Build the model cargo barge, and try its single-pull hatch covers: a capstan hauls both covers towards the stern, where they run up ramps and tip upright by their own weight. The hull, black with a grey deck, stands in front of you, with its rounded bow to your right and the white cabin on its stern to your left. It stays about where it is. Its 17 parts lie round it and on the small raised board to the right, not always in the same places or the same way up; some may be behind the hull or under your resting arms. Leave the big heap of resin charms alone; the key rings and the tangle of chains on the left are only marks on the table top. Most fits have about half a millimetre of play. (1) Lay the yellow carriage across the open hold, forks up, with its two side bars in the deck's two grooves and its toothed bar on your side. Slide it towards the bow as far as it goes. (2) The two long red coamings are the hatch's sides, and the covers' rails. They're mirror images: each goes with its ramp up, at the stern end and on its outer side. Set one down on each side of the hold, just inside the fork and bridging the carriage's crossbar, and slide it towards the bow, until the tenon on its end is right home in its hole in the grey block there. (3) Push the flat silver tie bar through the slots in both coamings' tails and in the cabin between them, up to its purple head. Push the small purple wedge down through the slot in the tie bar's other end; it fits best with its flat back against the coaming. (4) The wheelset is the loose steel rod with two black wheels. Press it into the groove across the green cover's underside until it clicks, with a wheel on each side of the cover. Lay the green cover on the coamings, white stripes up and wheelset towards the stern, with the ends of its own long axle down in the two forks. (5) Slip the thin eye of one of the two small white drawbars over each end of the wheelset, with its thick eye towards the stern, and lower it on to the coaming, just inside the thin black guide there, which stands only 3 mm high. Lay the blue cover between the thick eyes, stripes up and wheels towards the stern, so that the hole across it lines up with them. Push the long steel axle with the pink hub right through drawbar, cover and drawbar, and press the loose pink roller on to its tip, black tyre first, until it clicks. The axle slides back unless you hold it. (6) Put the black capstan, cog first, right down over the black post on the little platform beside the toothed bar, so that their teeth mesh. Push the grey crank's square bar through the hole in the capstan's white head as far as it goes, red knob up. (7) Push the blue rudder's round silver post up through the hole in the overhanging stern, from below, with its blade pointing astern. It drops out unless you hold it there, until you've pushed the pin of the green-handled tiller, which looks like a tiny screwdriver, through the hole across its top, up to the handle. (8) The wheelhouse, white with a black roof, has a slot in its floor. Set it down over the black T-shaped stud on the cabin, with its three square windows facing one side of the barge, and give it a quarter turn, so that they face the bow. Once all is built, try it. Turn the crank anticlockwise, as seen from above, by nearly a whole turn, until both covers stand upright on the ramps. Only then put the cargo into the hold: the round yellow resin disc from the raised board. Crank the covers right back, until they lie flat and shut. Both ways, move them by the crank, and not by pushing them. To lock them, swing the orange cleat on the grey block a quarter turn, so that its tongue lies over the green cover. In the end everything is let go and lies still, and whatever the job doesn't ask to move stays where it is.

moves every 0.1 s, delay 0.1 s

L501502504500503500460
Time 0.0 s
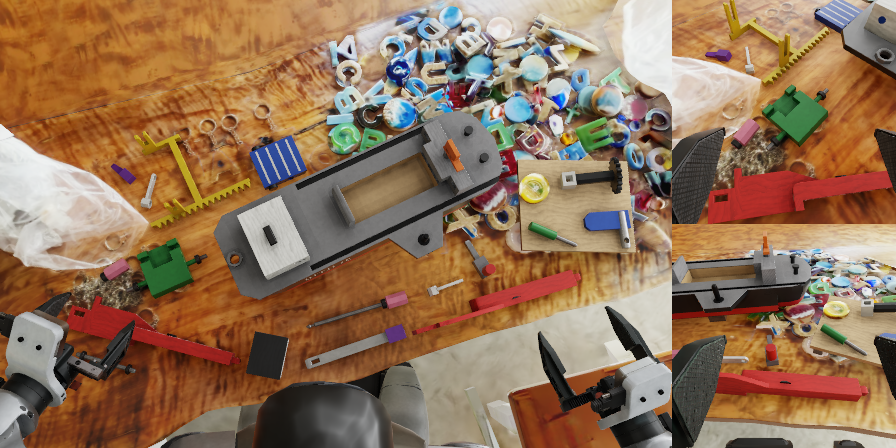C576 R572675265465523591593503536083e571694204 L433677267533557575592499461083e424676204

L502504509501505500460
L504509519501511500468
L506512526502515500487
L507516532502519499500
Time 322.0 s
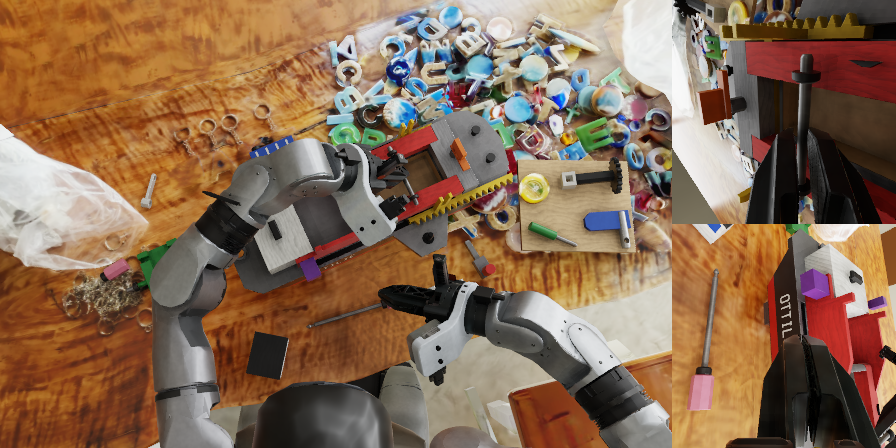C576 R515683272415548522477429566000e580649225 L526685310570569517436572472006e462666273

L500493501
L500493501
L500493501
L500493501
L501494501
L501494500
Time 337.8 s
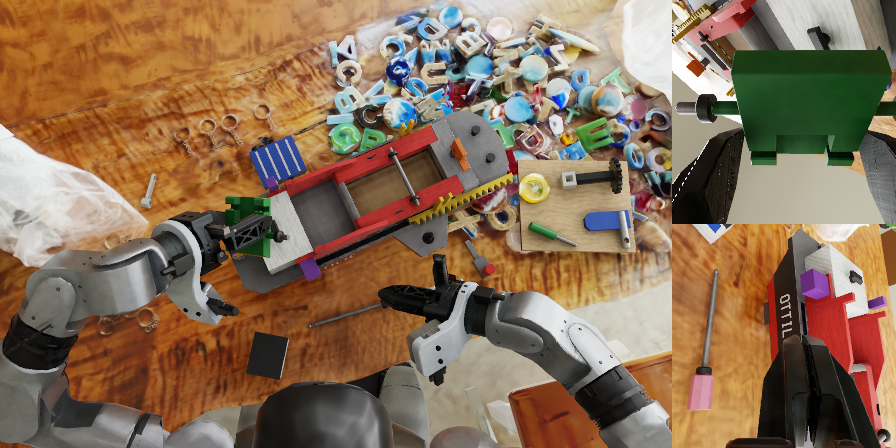C576 R515683272415548522477429566000e580649225 L480667291557566550418553523060e426654242

L514498492505504496490
L508497495503502497490
L507498496502501497490
L505498497502500497490
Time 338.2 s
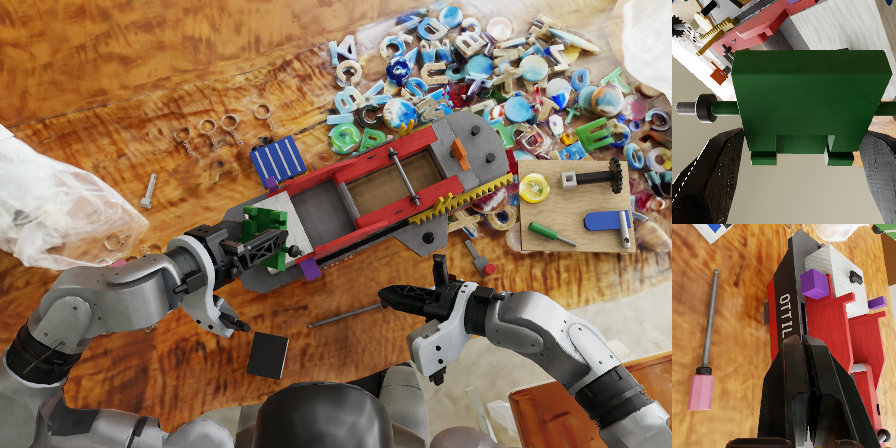C576 R515683272415548522477429566000e580649225 L483668288561562550421554529060e425654240

L505499497502501498490
L506499497502501498490
L506499497502501497490
L505499497501501497490
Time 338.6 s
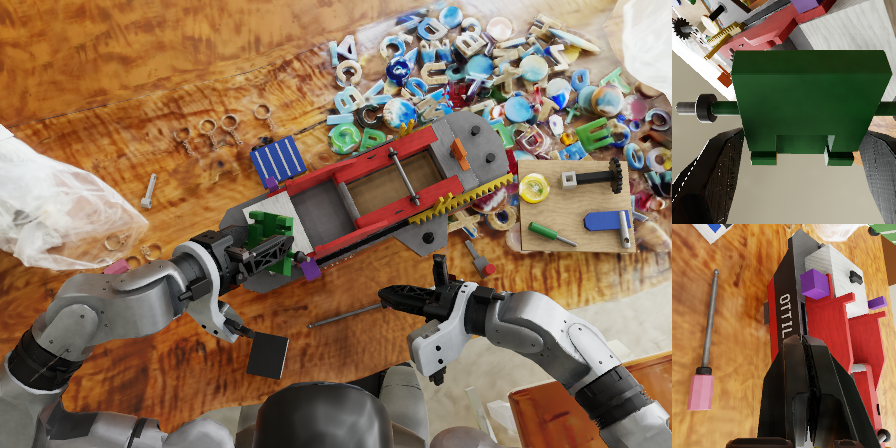C576 R515683272415548522477429566000e580649225 L485669287562560550422555531060e425653238

L503498499
L502497500
L501497501
L500498501
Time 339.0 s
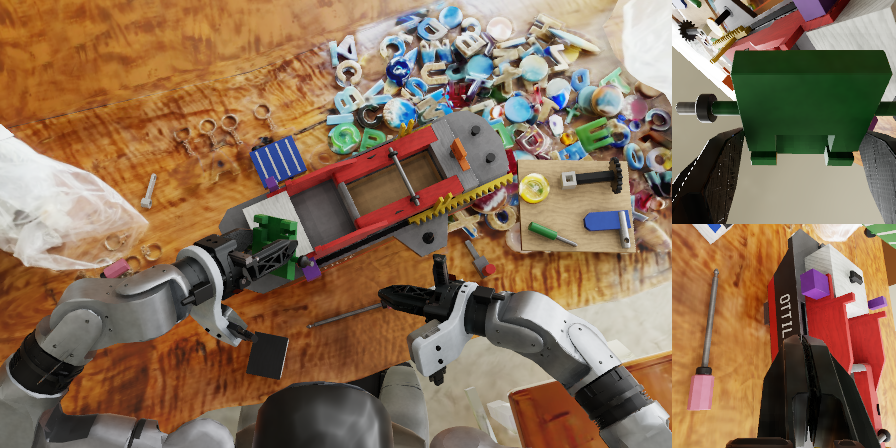C576 R515683272415548522477429566000e580649225 L486669286563560549423556531060e424653238

L500497501
L500497501
L500497501
L500497501
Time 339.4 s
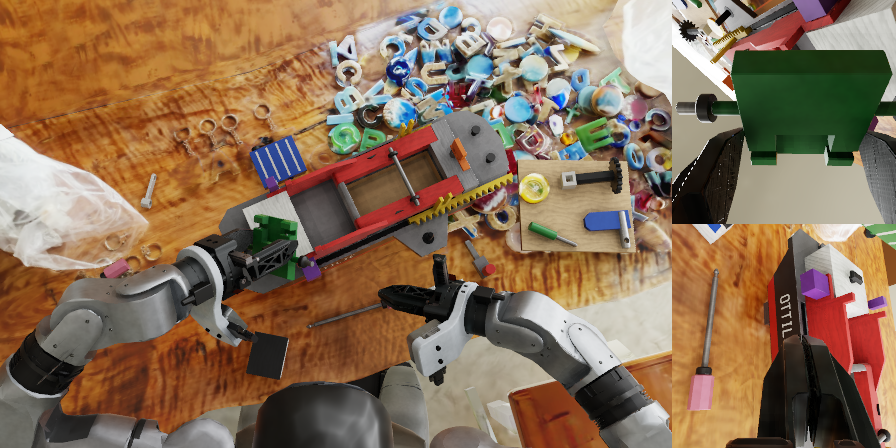C576 R515683272415548522477429566000e580650225 L486669286564559549423556531060e424653238

L500497501
L500497501
L500498501
L500498501
hold
R498497501499499502540
R496493502497499504540
R493488505495499507540
R492485507495499509540
R492484508494499510538
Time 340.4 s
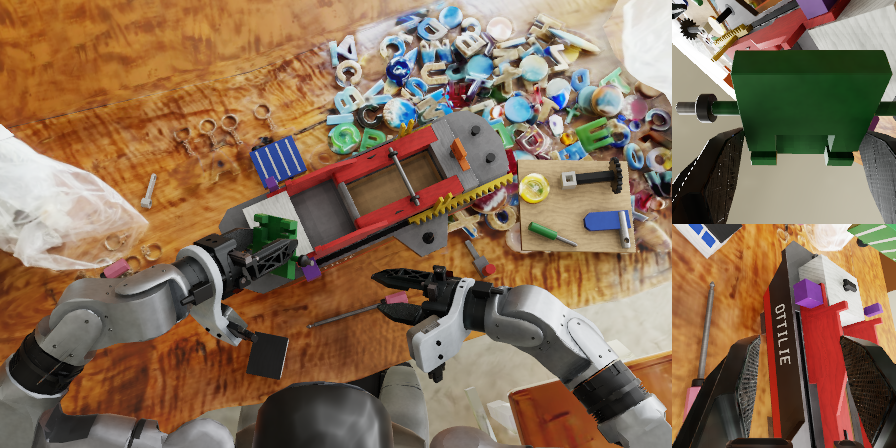C576 R513680273411542517481431570058e581652227 L486668286564559550424556531060e424653238

R495488506496500507523
R494488507495500508507
R492488507494499509500
R490486508493498512500
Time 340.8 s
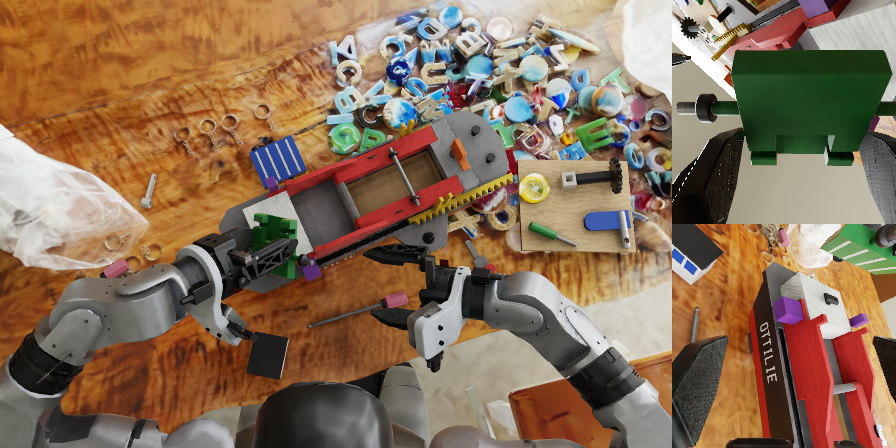C576 R510676275407534513487434574081e582657231 L486668286564559550424557531060e424653238

R494490506495499508500
R494491507495499508500
R492491507494498510500
R490491508493498511500
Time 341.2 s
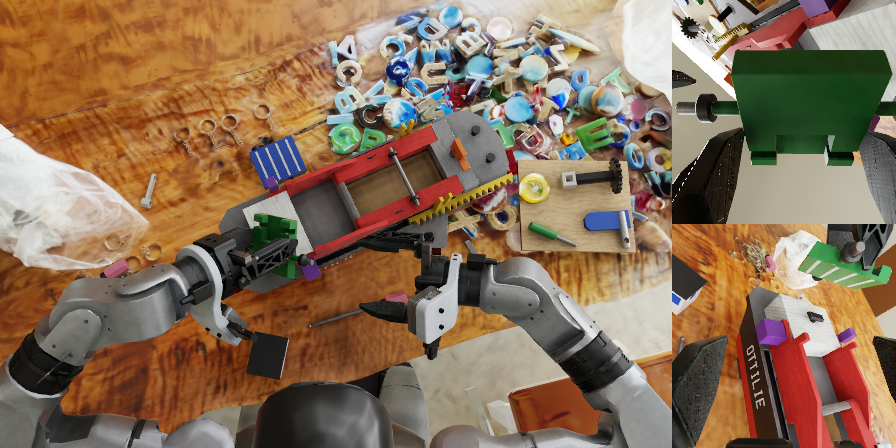C576 R507673277403523509493439579081e581662236 L486668286564559550424557531060e424653238

R491492508493498511500
R490493508493498511500
R490493507493498511500
R494495505495499507500
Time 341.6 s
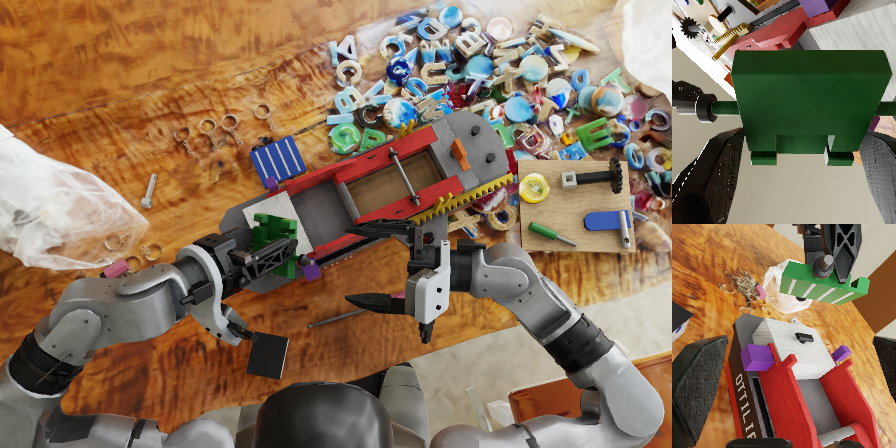C576 R503671279401510505499446584081e580668241 L486668286564559550424557531060e424653238

R494496505496499507500
R493496504496498507500
R492496505496498509500
R493495504497498508500e494515508
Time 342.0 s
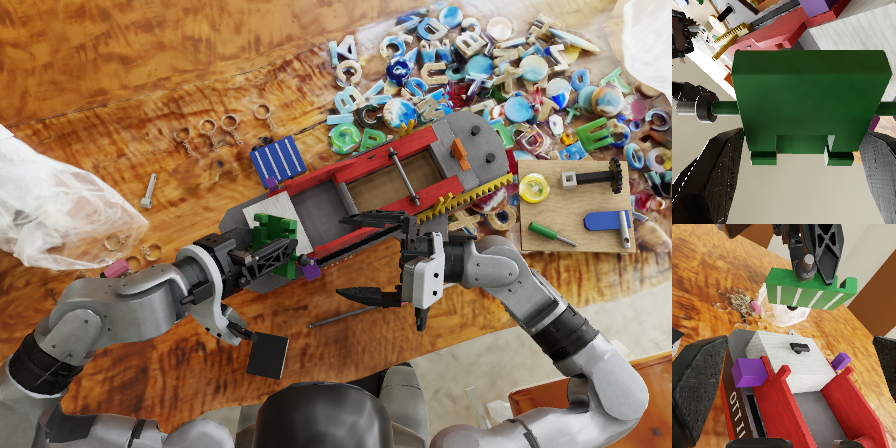C576 R502671282400502504503452588081e578672243 L486668286564559550424557531060e424653238

R495495503498499506500
R495496502499499504500
R495496502500499503500
R494497501499499504500
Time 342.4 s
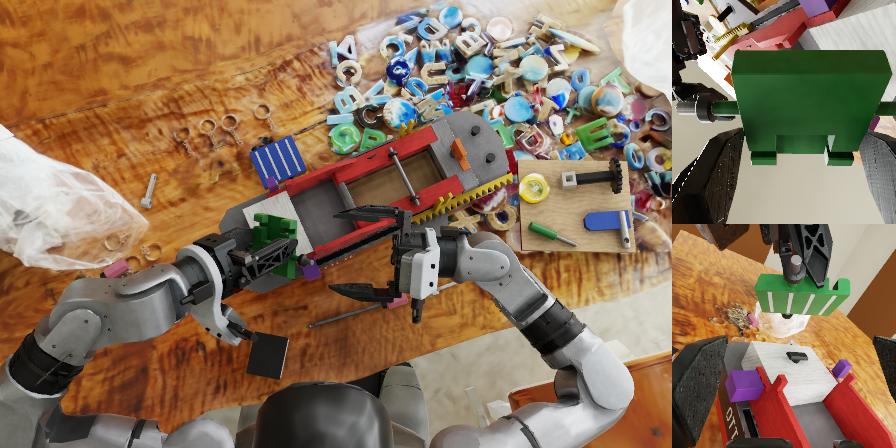C576 R500670283400495503505456589081e577676245 L486668286564559550424557531060e424653238

R495497501499499503500
R495497501500499503500
R495498501500499503500
R494497501500499503500
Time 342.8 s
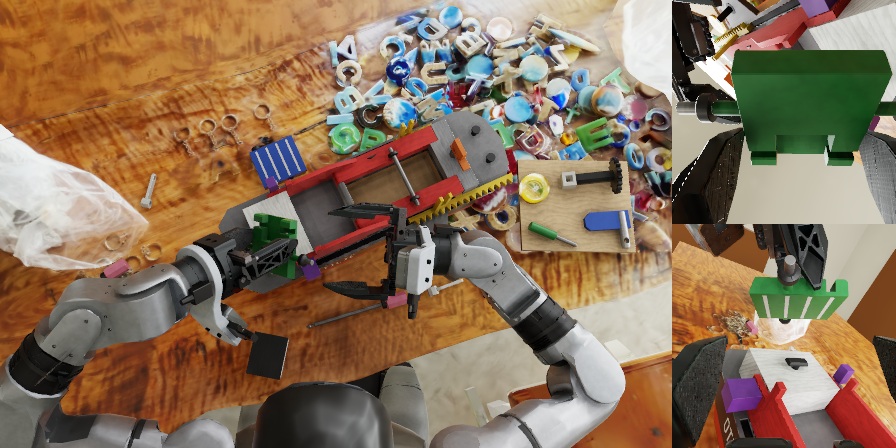C576 R498671284400492503506458591081e575678247 L486668286564559550424557531060e424653238

R495497500
R495497500501499502500
R495496499
R494496499
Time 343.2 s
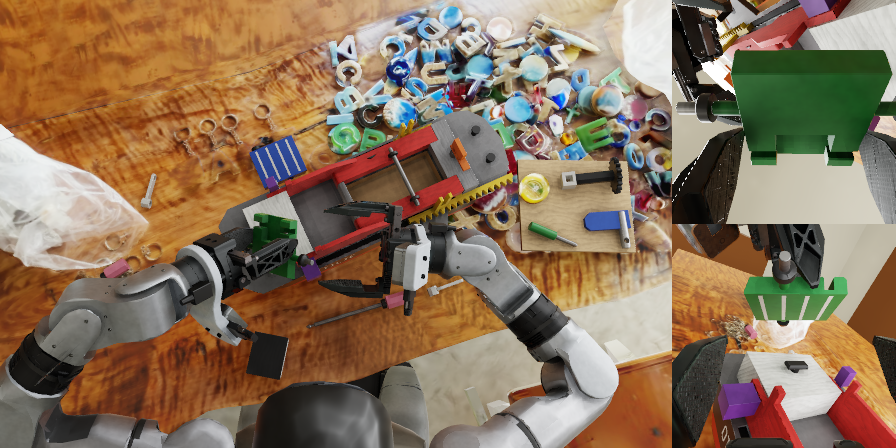C576 R497671284401489503507460591081e574679247 L486668286564559550424557531060e424653238

R494496499
R493496498
R495496499
R495496498
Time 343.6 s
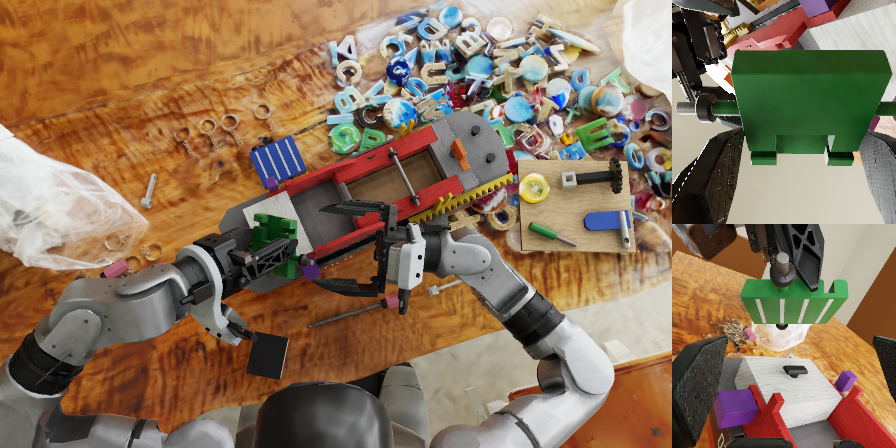C576 R496671285401489503507460591081e574679248 L486668286564559550424557531060e424653238

R496496497
R497496497
R498496497
R498496497
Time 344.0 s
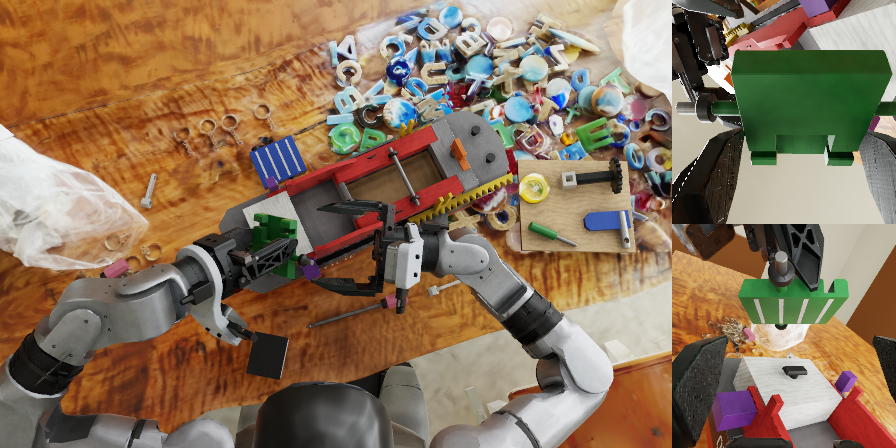C576 R495671284401489503507460591081e573679249 L486668286564559550424557531060e424653238

R498496497
R498496497
R498496497
R498496497
R498496498
R499497499
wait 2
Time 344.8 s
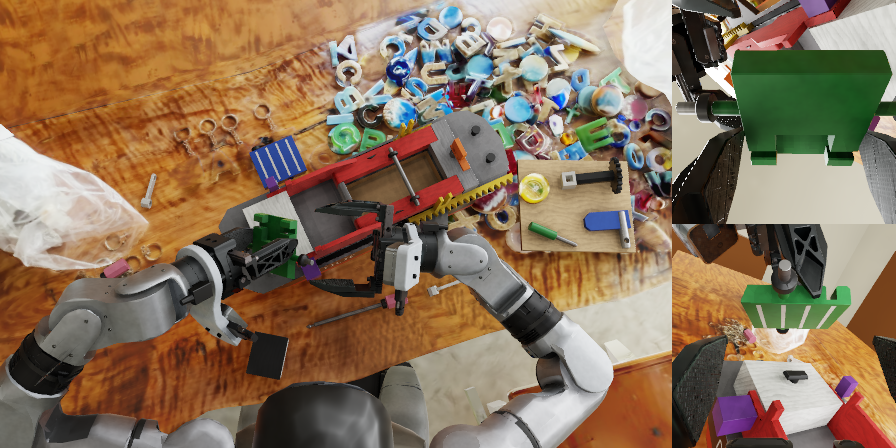C576 R495670284401489502506458591081e573679249 L486668286564559550424557531060e424653238

hold
R497499500500500501500
R494498500
R491498500499499500500
R490500500
R491501500
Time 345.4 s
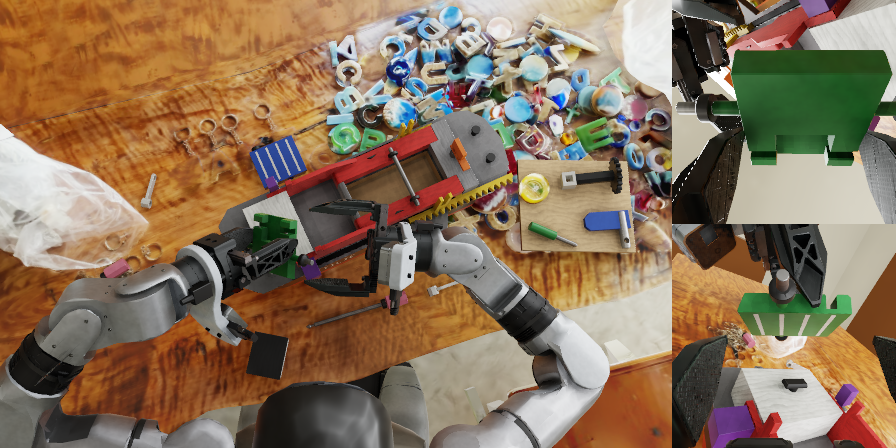C576 R492669284401488501506458591081e572680250 L486668286564559550424557531060e424653238

R492501501
R492501500
R492501500
R493501500
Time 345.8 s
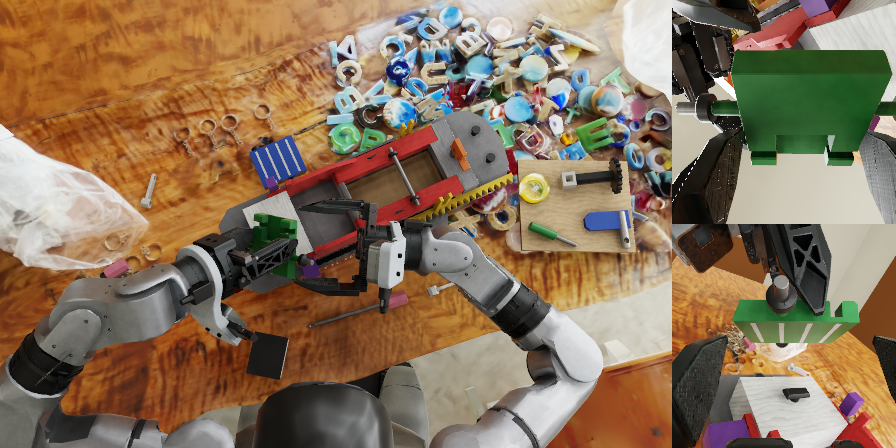C576 R490669284401488501506459591081e571680252 L486668286564559550424557531060e424653238

R494501500
R494501500
R494501500
R494500500
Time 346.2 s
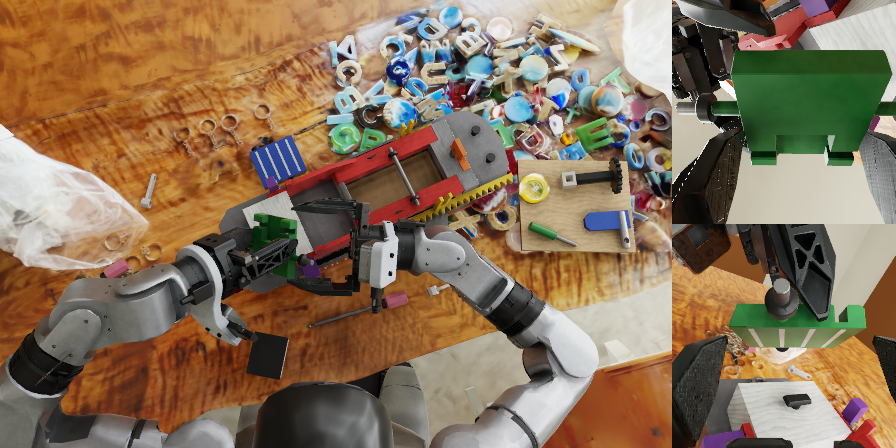C576 R488669284401489501506459591081e570680253 L486668286564559550424557531060e424653238

R495500500
R495500500
R495501500
R494501500
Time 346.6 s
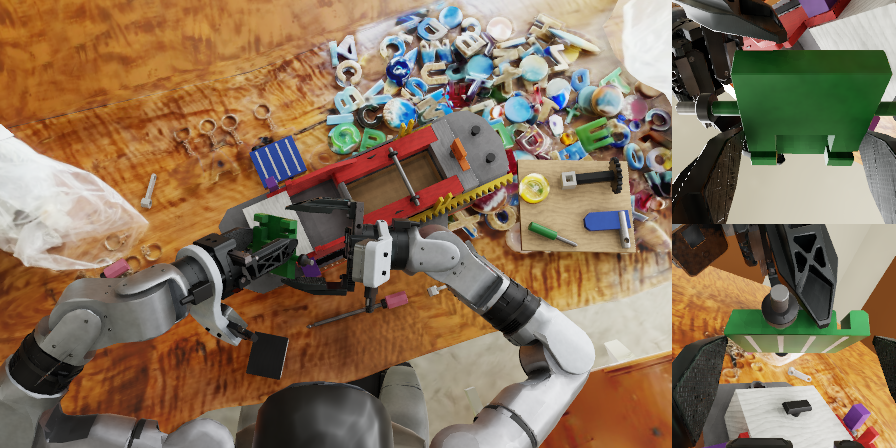C576 R486669284401489501506459591081e569680254 L486668286564559550424557531060e424653238

R494501500
R496501500
R497501501
R497500500
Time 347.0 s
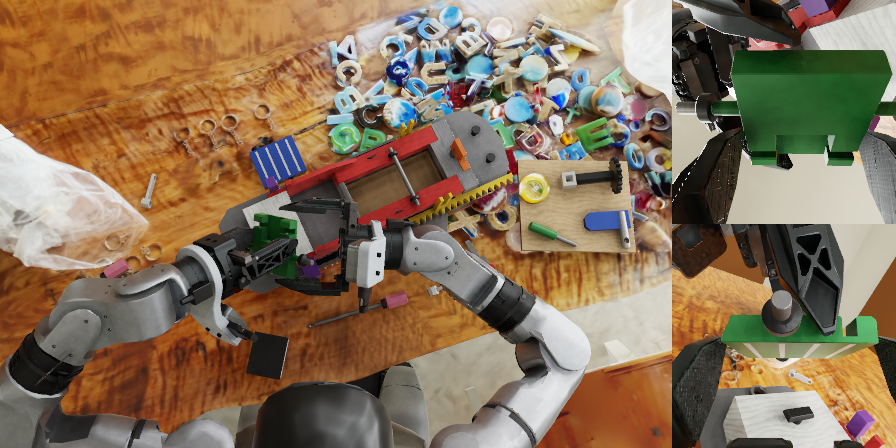C576 R485669284401489501506459591081e568680255 L486668286564559550424557531060e424653238

R497500500500500500460
R498501500500500500460
R499501500500500500460
R499500500500500500460
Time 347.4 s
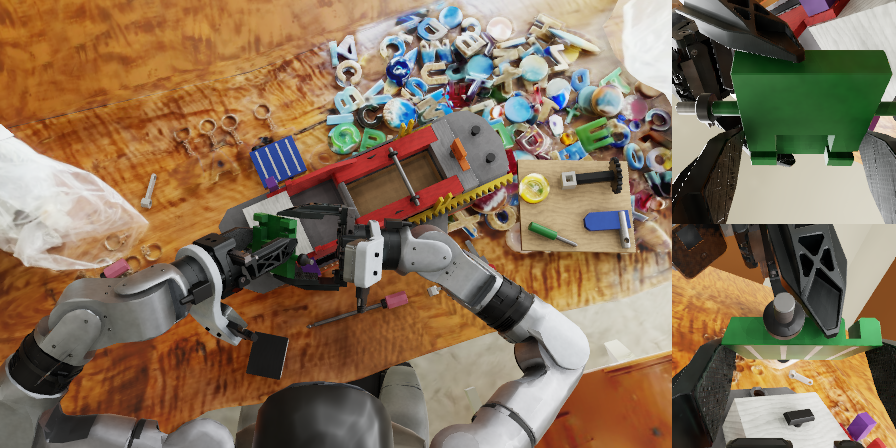C576 R484669284401489501506459591068e568680255 L486668286564559550424557531060e424653238

R499500500500500500460
hold
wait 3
L500500500500500500516
L500500500500500500516
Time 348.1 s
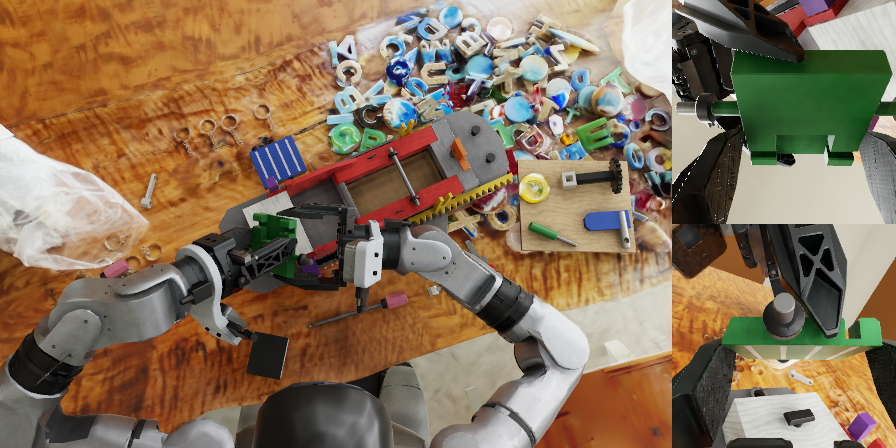C576 R484669284401489501506459591068e567680255 L486668286564559550423556531061e424653238

L501500500500500500514
hold
hold
hold
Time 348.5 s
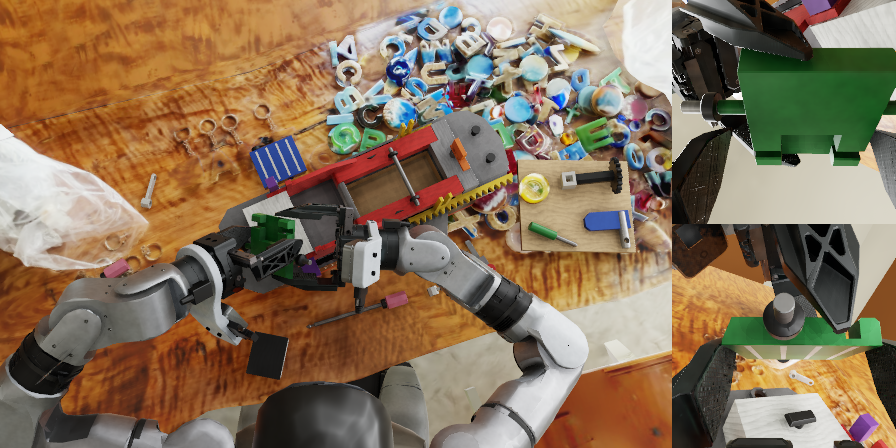C576 R484669284401489501505459591068e567680255 L486668286564558550424557531075e424653238

hold
L499500498
L498499498
L494496496
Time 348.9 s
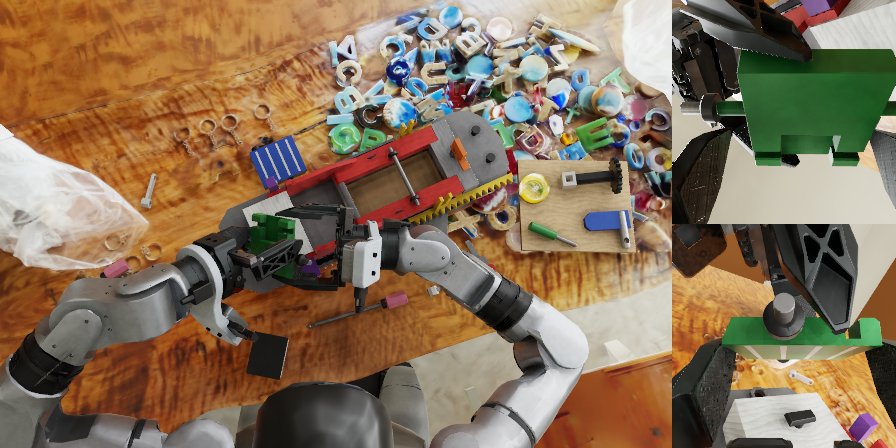C576 R484669284401489501505459591068e567680255 L486668286564559550424557531075e424653237

L491493494
L486488491
L485486489
L487488490
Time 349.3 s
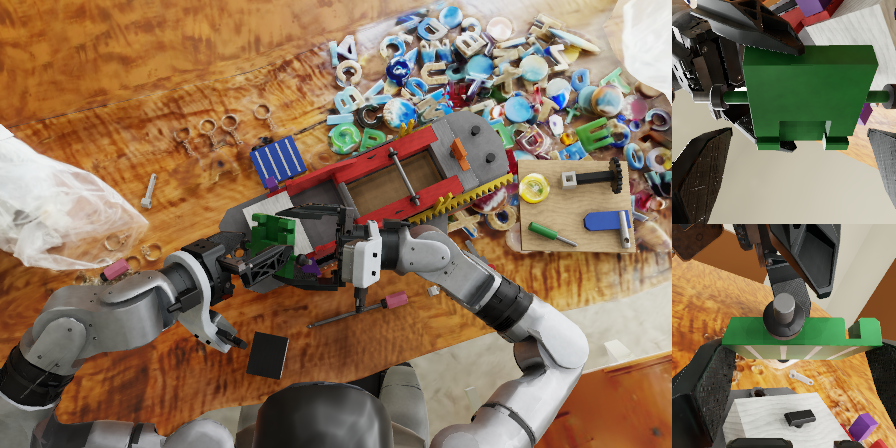C576 R484669284401489501505459591068e567680255 L482665283563559550423556531075e424652234

L490491492
L494495496
L496497499
hold
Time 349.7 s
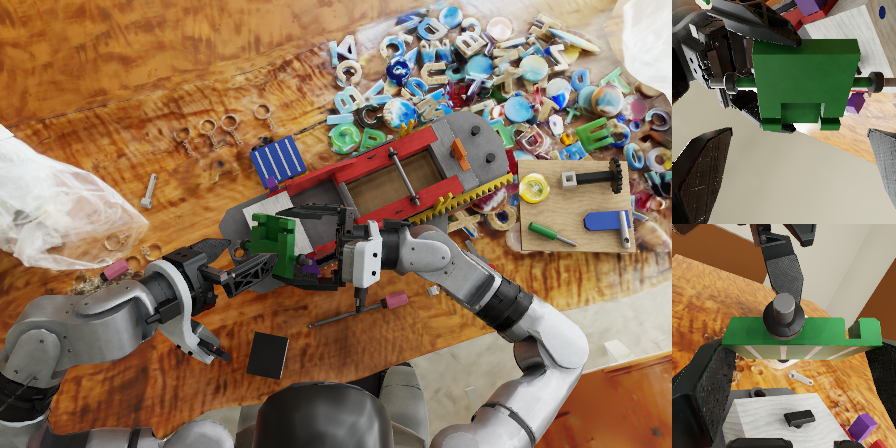C576 R484669284401489501506459591068e567680255 L480662281564559550423556531075e424651231

hold
hold
hold
R502501501502502499490 L502495502497498499486
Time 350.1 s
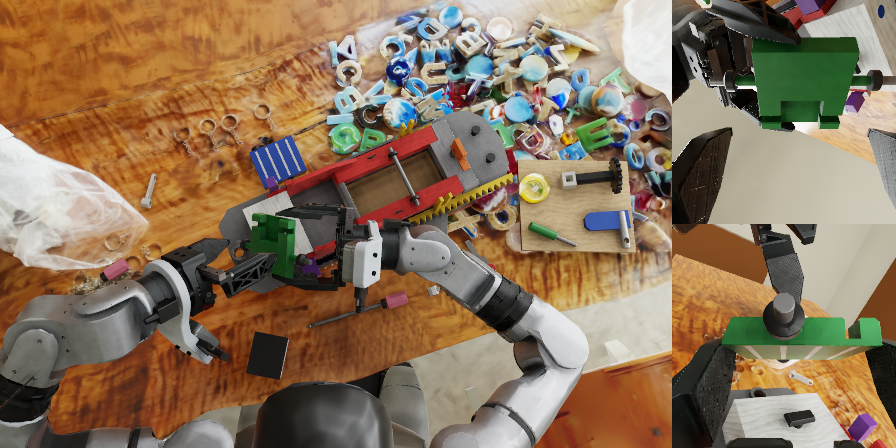C576 R484669284401489501506459591068e568680255 L480662282564559550423556531075e424652232

R503501502504503498490 L504490503495497498486
R504501502507504497490 L506485504493496496492
R504501501508504496490 L505485505492495496500
R504501501508505496490 L506485506491495496500
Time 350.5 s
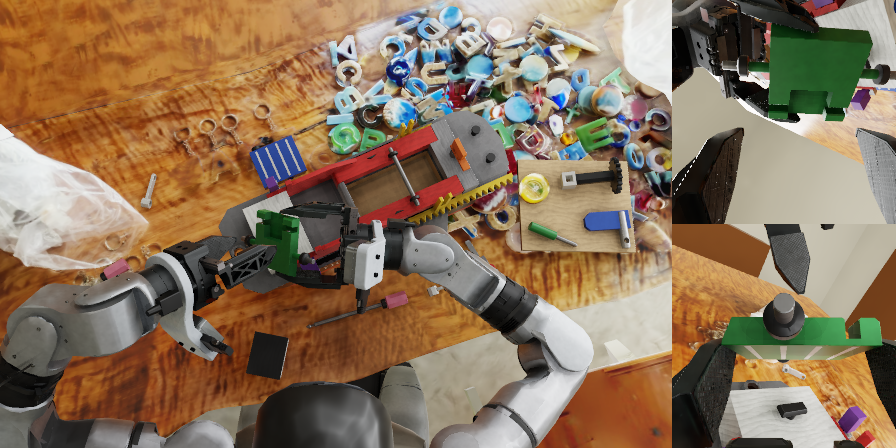C576 R485669285400492505508454588068e569679254 L482658283563561548424560525062e425652237

R504501501508505496490 L506486506491495496500
R502501501506504497490 L503491504493496497500
R503502502506504496490 L503493505492495497500
R505502503507505495490 L505491506491495497500
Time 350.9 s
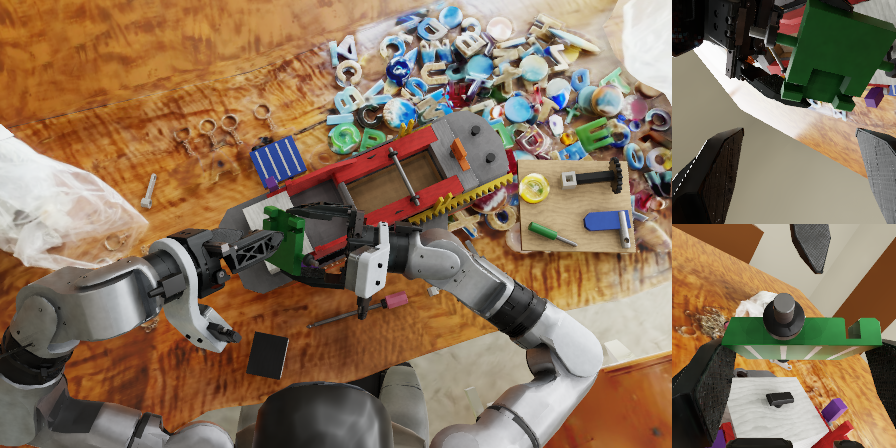C576 R487669286401495509510446584068e571677253 L483654284563562546425564516062e427652243

R506502504508506494490 L508488507489494496500
R505501504508506495490 L506490507489494496500
R506501504509506494490 L506490507489493496500
R507501505510507493490 L507490507488494496500
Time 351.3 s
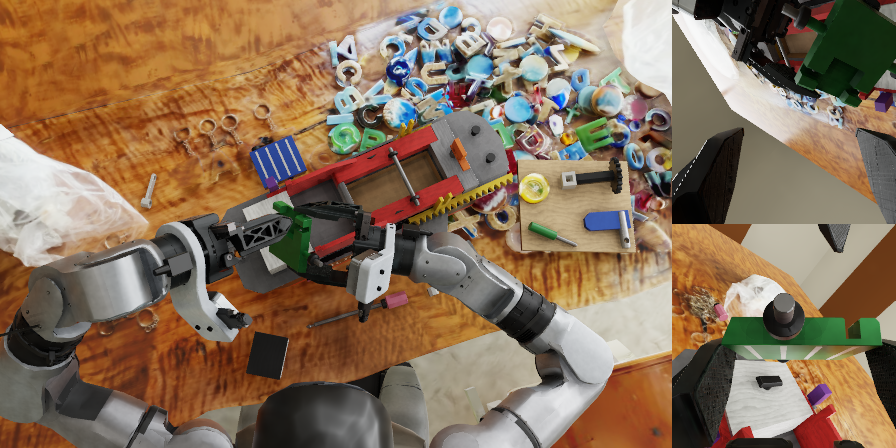C576 R489669287401500516512438578068e573675251 L486650286564564542428569504062e430650248

R507501505510507492490 L509489508488493495500
R505500504508505494490 L506493507490494496500
R506500505508505493490 L506493507490494497500
R508501506509506492490 L507493508488494496500
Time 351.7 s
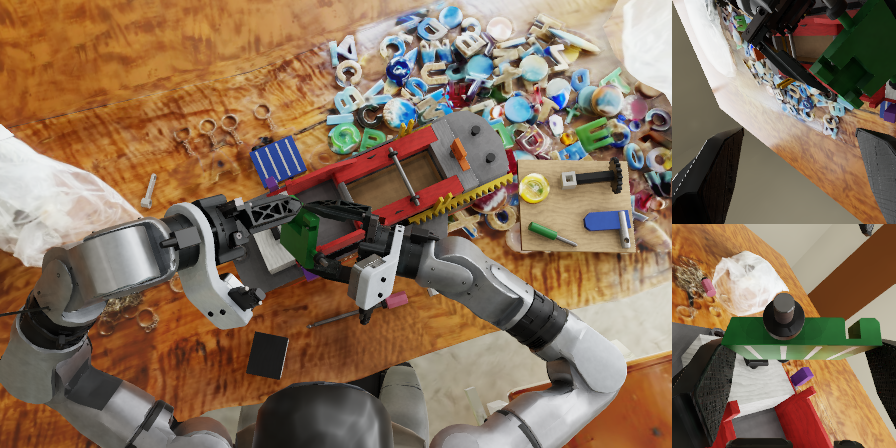C576 R491670289403506522511430570068e575672250 L489647289565566539432572491062e433648252

R509501507510508490490 L509491509487493495500e511488506
R510501507510508489490 L510493510486492495500e511487505
R510501508510507488490 L510494511485491495500
R510501508509507489490 L510497511485492495500
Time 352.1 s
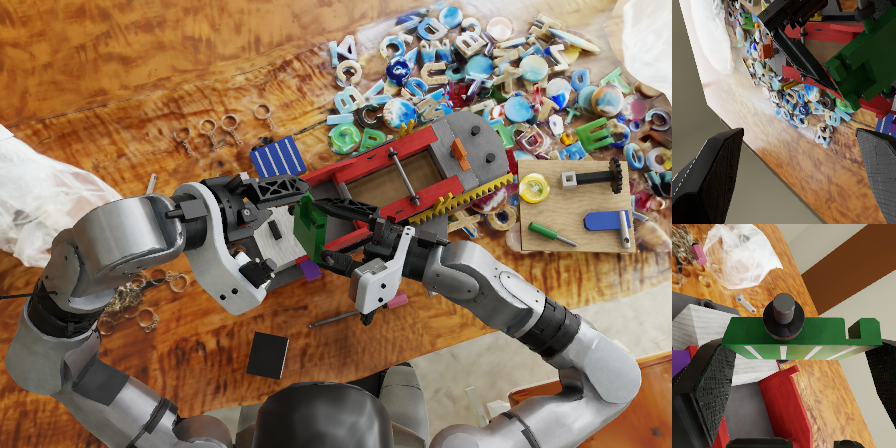C576 R495669291406515531508421561068e576668248 L493643292566567533438574474062e437645255

R511502508509506487490 L510497510486492495500
R512502509509506486490e502494497 L510496510486492495500
R511502509508505487490e501496498 L509496509488493495500
R512501510508505487490 L509497509487493495500
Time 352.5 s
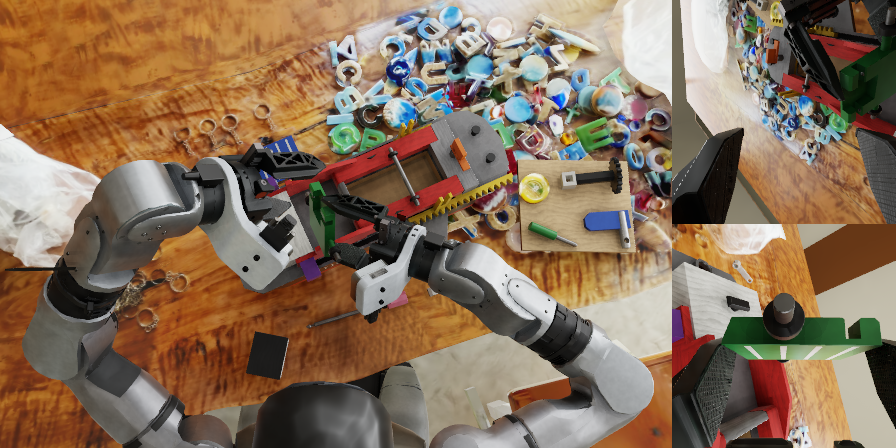C576 R498670293411525538498415553068e577664246 L497642295568568527445572457062e441643258

R514502511508505485490 L511499509486493495500e511491503
R513501510508505487490 L510498508488493496500e509491501
R512502510507504486490 L510502509488493496500
R513503510507503485490 L511504511487492495500
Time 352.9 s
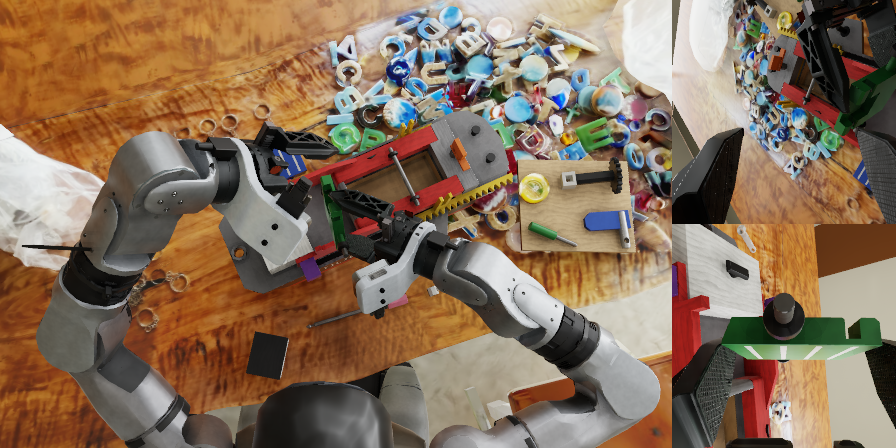C576 R502670294417535543486412545068e578662246 L500643298570568521453566442062e445641260

R513503511506503486490 L510502509488493495500
R515504512506503486490 L509504509489493495500
R514503511506501485490 L508506509489493495500
R514503511506501486490 L509508509489494496500
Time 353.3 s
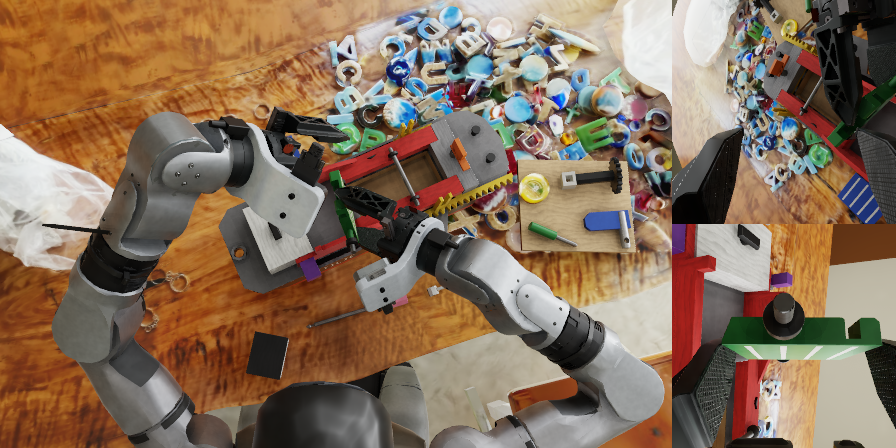C576 R505670296424545546471412538068e577659246 L504644300573567516462559429062e448641262

R515503512506500484490 L508507507491495497500
R517503513507500481490 L506507506493495497500
R518502514509499479490 L503504504496497498500
R518503514509498479490 L502502501
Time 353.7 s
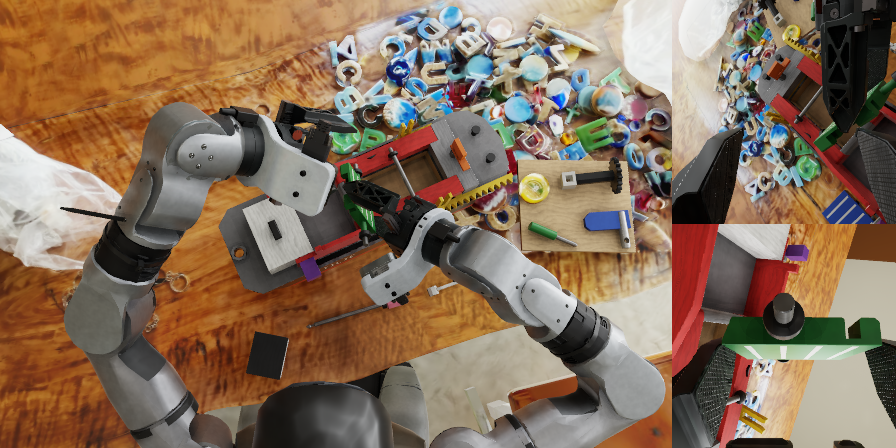C576 R510670299433556549452417529068e576657247 L506647303575565514469553421062e450642263

R518503514509496480490 L502499499e500494496
R518502514509495480490e494501509 Le499493495
R517502513508494480490e494501510
R516500512509494480490
